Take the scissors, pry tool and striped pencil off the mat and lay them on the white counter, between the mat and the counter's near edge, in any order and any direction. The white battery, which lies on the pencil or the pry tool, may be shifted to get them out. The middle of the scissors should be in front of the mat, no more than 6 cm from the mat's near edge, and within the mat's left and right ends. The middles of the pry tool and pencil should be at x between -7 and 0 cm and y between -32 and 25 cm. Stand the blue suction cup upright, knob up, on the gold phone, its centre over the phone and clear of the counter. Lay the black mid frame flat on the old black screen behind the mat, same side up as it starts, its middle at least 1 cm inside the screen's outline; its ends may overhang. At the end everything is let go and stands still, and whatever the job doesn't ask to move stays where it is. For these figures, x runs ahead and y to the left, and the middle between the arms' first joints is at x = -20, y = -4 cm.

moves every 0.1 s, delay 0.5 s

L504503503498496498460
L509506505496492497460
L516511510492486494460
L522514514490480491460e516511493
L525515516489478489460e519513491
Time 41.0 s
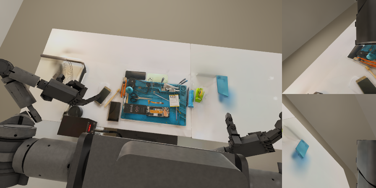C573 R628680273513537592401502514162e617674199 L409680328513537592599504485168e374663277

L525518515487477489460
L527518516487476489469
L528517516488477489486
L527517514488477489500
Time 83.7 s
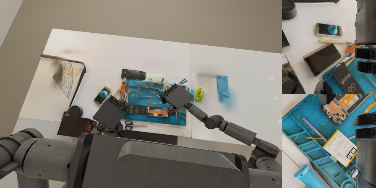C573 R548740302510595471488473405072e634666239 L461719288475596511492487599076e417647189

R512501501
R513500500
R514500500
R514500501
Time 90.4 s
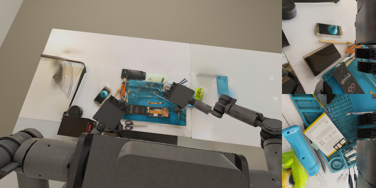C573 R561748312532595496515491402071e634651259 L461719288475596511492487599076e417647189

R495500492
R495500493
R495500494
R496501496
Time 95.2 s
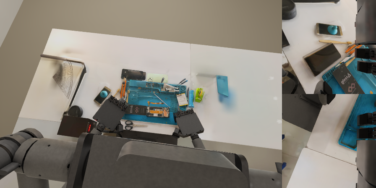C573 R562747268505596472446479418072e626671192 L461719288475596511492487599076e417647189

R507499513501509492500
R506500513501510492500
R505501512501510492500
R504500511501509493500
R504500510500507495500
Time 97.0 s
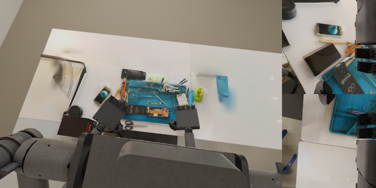C573 R566746278520593470427494432071e606674196 L461719288475596511492487599076e417647189

R495500510
R497499506
R499499502
hold
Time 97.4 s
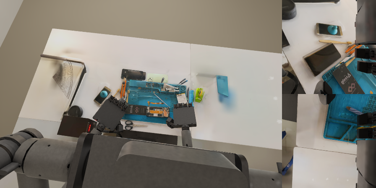C573 R562747282519593470427494432071e603674199 L461719288475596511492487599076e417647189

hold
R497501498
R493501496
R491501495
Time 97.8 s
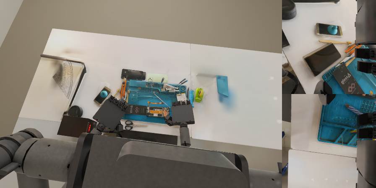C573 R560746285520594470427494432071e601675202 L461719288475596511492487599076e417647189

R492501495
R493500494
R494500493
R495500492
R495500491
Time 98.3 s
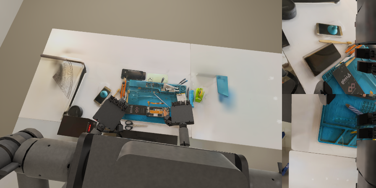C573 R559747284520593471427494432071e600674202 L461719288475596511492487599076e417647189

R495500491
R496500492
R497501496e502501503
R499501499e503501504
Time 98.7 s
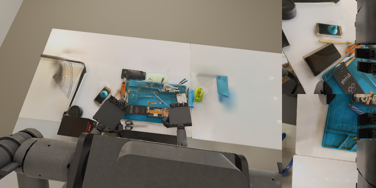C573 R556747281520593470427494432071e598674201 L461719288475596511492487599076e417647189

hold
hold
hold
R504494500
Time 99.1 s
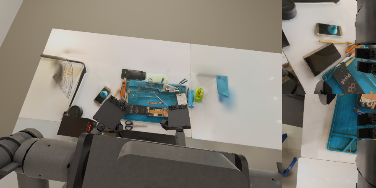C573 R553747278519593470427493432071e597673200 L461719288475596511492487599076e417647189

R508489500
R507490513500500499500
R506492526500499497500
R506496536501499495500
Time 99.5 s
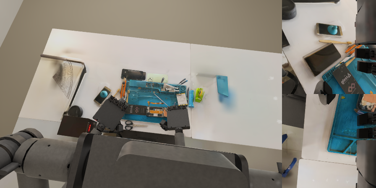C573 R553747278519594470427493432071e597674201 L461719288475596511492487599076e417647189

R506500542501498494500
R506500544500498494500
R506499544500498494500
R503499534501498495500e496497533
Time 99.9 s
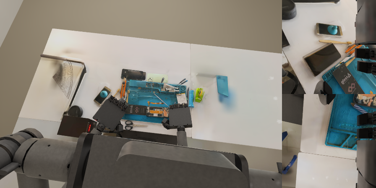C573 R556744281522593470428495431071e599674202 L461719288475596511492487599076e417647189

R502499523501499496500e499497525
R502499512
R501499503
hold
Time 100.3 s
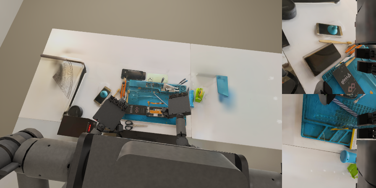C573 R559743296530591471429501430071e596675212 L461719288475596511492487599076e417647189

hold
R499505499
R498510499
R499509497
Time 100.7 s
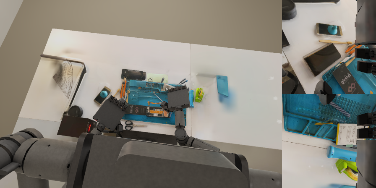C573 R560743307535589472431505428071e595674223 L461719288475596511492487599076e417647189

R499507495
R501504491
R503501488
R503500487500500501500
R504500486e512503494
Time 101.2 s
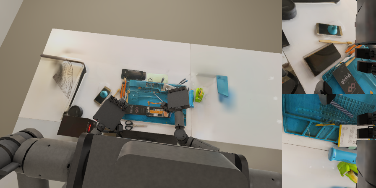C573 R560746306535589471430505429071e595673223 L461719288475596511492487599076e417647189

R504500486e512503495
R504500486500500501500
R504501486
R505501486
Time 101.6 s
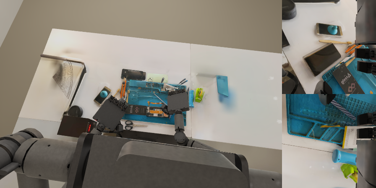C573 R560747303535589472430505429071e595674221 L461719288475596511492487599076e417647189

R505500487500501501500
R505500487499502502500
R503500492
R501501498
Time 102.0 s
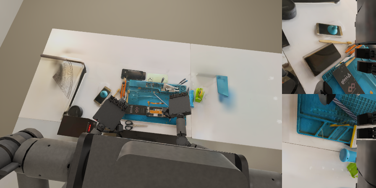C573 R562747297534590472430504429071e600675217 L461719288475596511492487599076e417647189

hold
hold
R499493499
R499486497
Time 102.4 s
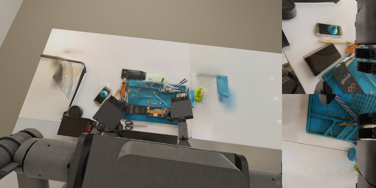C573 R563747292532590471429502430071e602675213 L461719288475596511492487599076e417647189

R494491483500501503500
R490497470500502505500
R489500464500503505500
R487501462500503506500
R490503470500502504500
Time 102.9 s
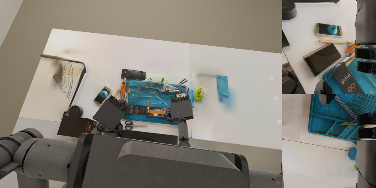C573 R563745291532590471429502429071e602675211 L461719288475596511492487599076e417647189

R493504480500501503500
R494507488500501502500
R496510493500502501500
R494507497
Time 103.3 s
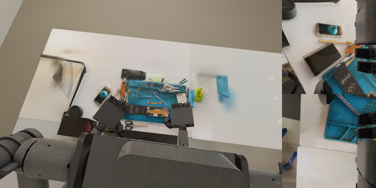C573 R559743278524592470426497433071e603675204 L461719288475596511492487599076e417647189

R492503499
R492501501
R492500502
R491500501
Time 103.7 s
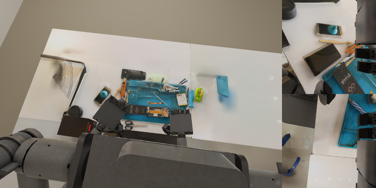C573 R556746271519593470424494435071e602674200 L461719288475596511492487599076e417647189

R491500501
R492500501
R492500502
R495499501
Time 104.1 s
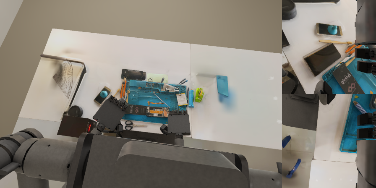C573 R553747270518593470424494435071e599674200 L461719288475596511492487599076e417647189

hold
hold
hold
R498500498
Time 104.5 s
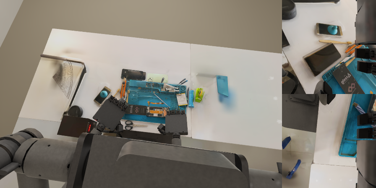C573 R549747270518593470424494435071e595673202 L461719288475596511492487599076e417647189

R495500496
R494500496
R493500496
R493500498
R494500499
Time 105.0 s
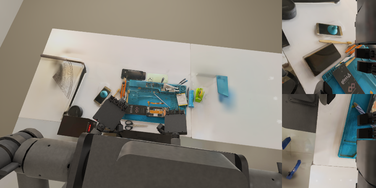C573 R548747271518594470424494435071e594673202 L461719288475596511492487599076e417647189

R496500500
hold
hold
hold
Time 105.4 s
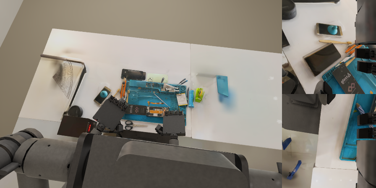C573 R546747269518593470424494435071e591672202 L461719288475596511492487599076e417647189

R504495500
R508490500
R510488505499495501500
R512488510499491501500
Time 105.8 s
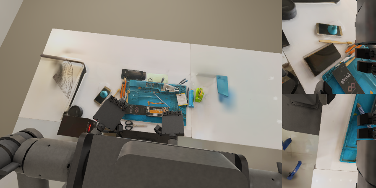C573 R544747269518593470424494435071e591672202 L461719288475596511492487599076e417647189

R516493516500484501500
R518500520499477501500
R521502522499476501500
R521502522499475501500
R522501522499475500500
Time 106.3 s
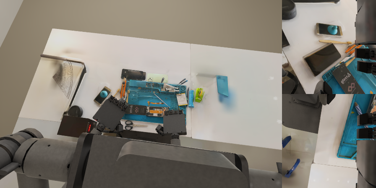C573 R547743270520593470428493431071e598673201 L461719288475596511492487599076e417647189

R522501524500475500500
R522501524500475501500
R518499523501479500500
R516500517501486498500
